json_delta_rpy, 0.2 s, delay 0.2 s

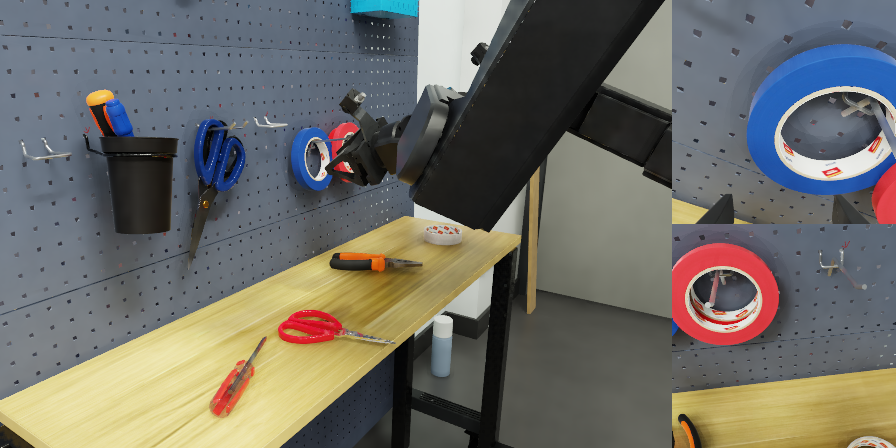R 448 -237 260, 93 -2 -36, -2 -100 0, 99. L 547 -43 202, 95 6 -30, 20 -87 46, 42. Camera -44 625 348, 64 -72 -28, -75 -67 0

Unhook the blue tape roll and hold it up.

{"left": {"position": {"x": 14.8, "y": 0.8, "z": -5.0}, "rotation": {"roll": 0.3, "pitch": 0.1, "yaw": -0.1}}}
